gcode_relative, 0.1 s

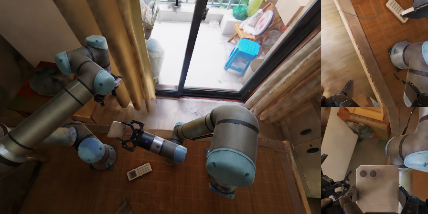R 76 202 655, 36 93 -3, -89 33 -32, 72. L 241 287 655, -29 6 -95, -85 44 29, 88. Camera -163 21 1349, 47 -1 -88, 1 -100 2

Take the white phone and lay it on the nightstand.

T1 G91 G1 X8.3 Y1.7 Z6.0 A4.0 B0.6 C-0.4 S31.4
T2 G91 G1 X-3.9 Y-2.8 Z10.7 A-2.0 B-0.4 C1.5 S87.6
